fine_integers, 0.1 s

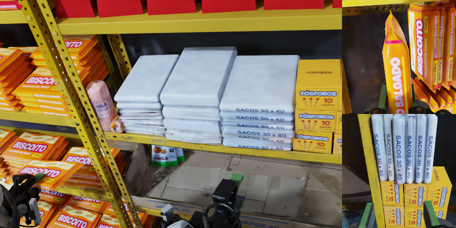R 275 -70 380, 98 -19 -10, 10 -1 99, 62. L 392 589 204, 95 -15 -27, -27 2 -96, 24. Camera -251 -203 1042, 72 33 -62, 25 -95 -20
27498,-7034,38023,13643,11424,10174,6164,39158,58884,20389,-13337,15222,-11771,2444

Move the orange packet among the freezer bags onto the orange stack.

27485,-7049,38033,13636,11425,10170,6183,42448,58820,19360,-13778,14892,-11224,5
